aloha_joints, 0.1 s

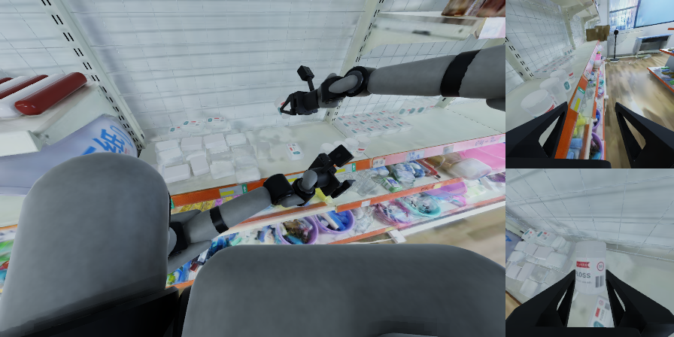R joints -87 39 -85 -78 106 18 -10, 630 -73 157, 59 57 -57, 53 -81 -26, 48. L joints -14 20 -61 -122 10 24 -3, 399 -226 67, 37 -91 -18, -93 -35 -13, 77. Torso joints 708. Base. Camera 64 62 434, 69 -1 -72, -1 -100 1
[-0.243, 0.353, -1.065, -2.135, 0.171, 0.423, -0.059, 0.86, -1.514, 0.673, -1.485, -1.353, 1.849, 0.312, -0.168, 0.54, 0.708, 0.000, 0.000, 0.000]

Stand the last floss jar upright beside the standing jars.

[-0.236, 0.355, -1.006, -2.153, 0.234, 0.435, -0.090, 0.87, -1.493, 0.775, -1.476, -1.406, 1.758, 0.234, -0.257, 0.33, 0.708, 0.000, 0.000, 0.000]
